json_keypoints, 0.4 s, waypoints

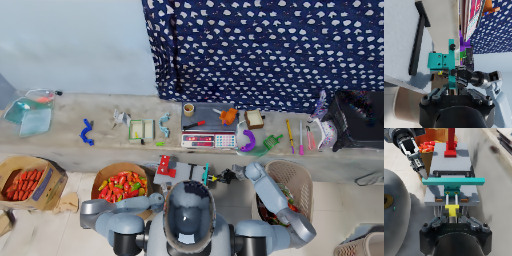R 400 -142 -73, 8 65 -76, 99 -12 0, 16. L 343 -59 -28, 40 -91 -13, -2 -15 99, 17. Camera -88 -12 1334, 52 2 -85, 4 -100 0
{"right": {"points": [390.9, -219.8, 17.8, 382.4, -140.3, -73.4, 417.8, -144.4, -73.3]}, "left": {"points": [295.1, 49.4, -12.5, 343.1, -62.1, -9.9, 343.7, -56.6, -46.2]}}

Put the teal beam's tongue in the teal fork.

{"right": {"points": [390.4, -218.4, 18.9, 390.3, -141.0, -73.3, 410.2, -143.4, -73.2]}, "left": {"points": [294.1, 50.5, -20.3, 341.7, -59.9, -27.8, 342.1, -56.6, -47.5]}}
